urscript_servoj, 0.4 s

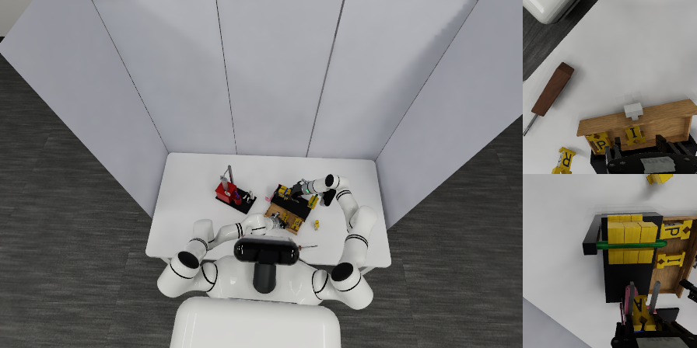R joints 56 95 -124 -36 98 54 119, 479 -100 145, 23 49 -84, -90 44 2, 36. L joints -51 -124 140 64 -18 -51 -220, 364 -68 65, 41 -32 -85, 61 79 0, 57. Camera -151 -2 1458, 48 3 -88, 7 -100 0
servoj([0.9696, 1.6555, -2.1681, -0.6337, 1.7123, 0.9386, 2.0827]) # right
rq_move(106) # right
servoj([-0.8879, -2.1694, 2.4469, 1.1252, -0.3084, -0.8826, -3.8388]) # left
rq_move(19) # left

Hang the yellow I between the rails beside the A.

servoj([0.9699, 1.6500, -2.1687, -0.6395, 1.7114, 0.9396, 2.0872]) # right
rq_move(48) # right
servoj([-0.9970, -2.2539, 2.4507, 0.7964, -0.3854, -0.6711, -3.8059]) # left
rq_move(13) # left
